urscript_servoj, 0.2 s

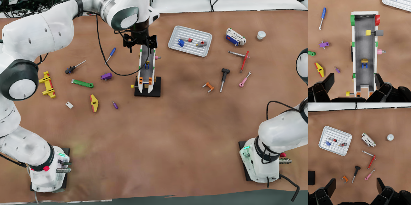R joints 5 3 -2 -89 2 96 4, 592 -483 469, 8 3 -100, 0 -100 -3, 87. L joints -27 17 -26 -93 7 107 -47, 420 48 327, -2 0 -100, -9 -100 1, 88. Camera -271 20 1221, 43 -2 -90, -4 -100 0
servoj([0.0855, 0.0479, -0.0347, -1.5609, 0.0302, 1.6840, 0.0647]) # right
rq_move(2) # right
servoj([-0.4692, 0.2914, -0.4493, -1.6161, 0.1185, 1.8609, -0.8238]) # left
rq_move(1) # left

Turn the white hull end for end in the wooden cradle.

servoj([-0.5117, 0.3611, -0.4474, -1.5392, 0.1584, 1.8522, -0.8735]) # left
